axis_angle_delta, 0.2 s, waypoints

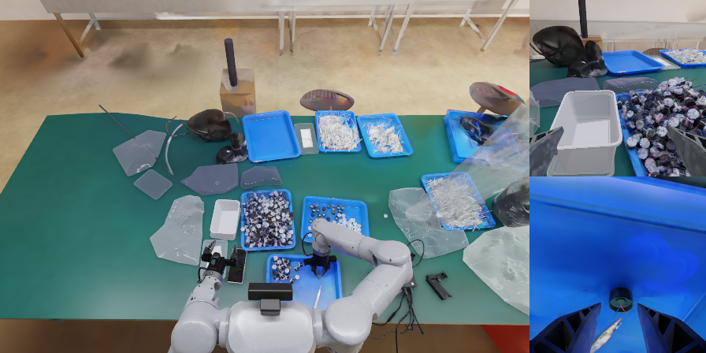R 269 -220 25, -42 -5 -90, 13 -99 -1, 28. L 350 189 187, 95 -16 -26, -16 -99 2, 83. Camera -105 2 1368, 56 2 -83, 1 -100 -1

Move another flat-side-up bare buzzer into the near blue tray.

right position: 1.1 -0.4 3.0; rotation: 0.11 -0.98 0.17 2.9; gripper: 2.7
